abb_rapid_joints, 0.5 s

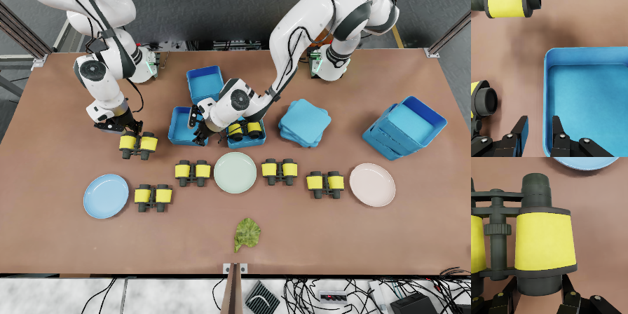R joints 23 -5 -13 -155 -24 153 36, 416 -462 120, 11 -17 -98, -7 -98 17, 48. L joints -45 48 -15 -86 -29 158 68, 434 -171 107, -3 -57 -82, -100 8 -2, 30. Camera 823 19 936, -33 -1 -94, 0 100 -1
T_ROB_R: MoveAbsJ [23.1,-5.1,-13.3,-155.1,-24.1,153.1,36.1], vmax, fine, tool0;
T_ROB_R: g_MoveTo 47.8;
T_ROB_L: MoveAbsJ [-44.7,47.6,-14.5,-86.3,-29.3,157.8,68.4], vmax, fine, tool0;
T_ROB_L: g_MoveTo 30.1;

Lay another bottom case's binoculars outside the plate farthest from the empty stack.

T_ROB_R: MoveAbsJ [17.7,4.8,-18.1,-146.5,-19.0,156.8,20.4], vmax, fine, tool0;
T_ROB_R: g_MoveTo 7.6;
T_ROB_L: MoveAbsJ [-44.2,47.4,-14.8,-86.2,-29.5,156.6,68.2], vmax, fine, tool0;
